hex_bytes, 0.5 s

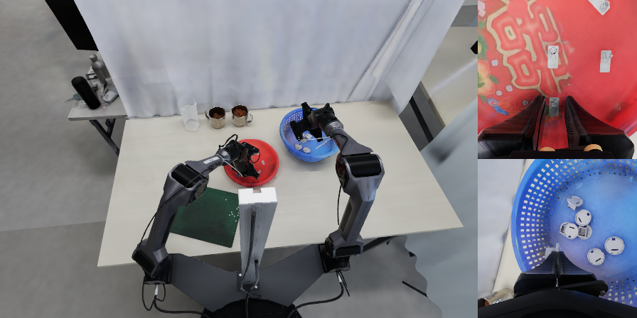R 287 807 679, 6 83 55, 40 49 -77, 2. L 21 953 528, 12 98 14, 80 -1 -59, 23. Camera 972, 0 85 53, 100 0 0

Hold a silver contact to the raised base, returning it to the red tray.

87F8849C96A575B8DEFFF7F282080F8047F8814C05
